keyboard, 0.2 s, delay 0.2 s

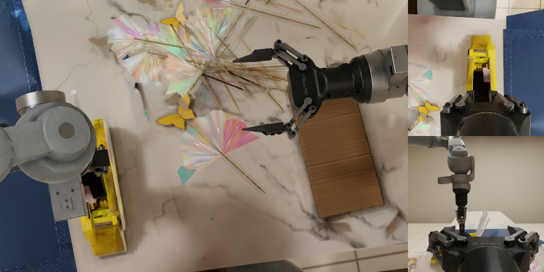R 49 944 246, -99 0 -13, -13 1 99, 102. L -184 1052 145, 0 100 1, -98 0 -20, 29. Camera 1168, 0 98 19, 100 0 0

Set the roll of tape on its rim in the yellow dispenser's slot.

L> f5 s1 x29
